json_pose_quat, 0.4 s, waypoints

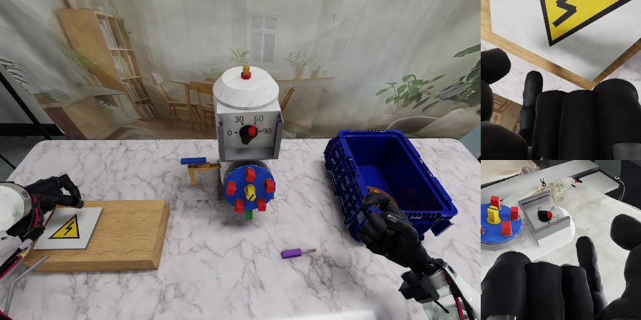R 395 -255 248, 11 51 85, -85 -40 35, 25, tips -15 -140 196, -4 -166 190, -30 -138 95, -13 -136 83, 2 -128 80. L 503 400 105, 20 -64 -74, 62 67 -41, 25, tips -32 151 185, -22 173 181, -29 139 86, -18 136 76, 1 130 70. Camera 166 -11 624, 68 0 -73, 0 -100 0
{"right": {"position": [0.395, -0.255, 0.248], "rotation": [0.483, -0.084, 0.256, 0.833], "gripper": 0.025, "thumb": [-0.015, -0.140, 0.196], "index": [-0.004, -0.166, 0.190], "middle": [-0.030, -0.138, 0.095], "ring": [-0.013, -0.136, 0.083], "little": [0.002, -0.128, 0.080]}, "left": {"position": [0.503, 0.400, 0.105], "rotation": [0.204, 0.278, 0.891, -0.296], "gripper": 0.025, "thumb": [-0.032, 0.151, 0.185], "index": [-0.022, 0.173, 0.181], "middle": [-0.029, 0.139, 0.086], "ring": [-0.018, 0.136, 0.076], "little": [0.001, 0.130, 0.070]}}

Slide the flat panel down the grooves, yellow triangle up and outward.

{"right": {"rotation": [0.484, -0.085, 0.257, 0.832], "gripper": 0.029, "index": [-0.004, -0.166, 0.189]}, "left": {"position": [0.502, 0.400, 0.096], "rotation": [0.203, 0.278, 0.892, -0.295], "gripper": 0.028, "thumb": [-0.031, 0.151, 0.184]}}
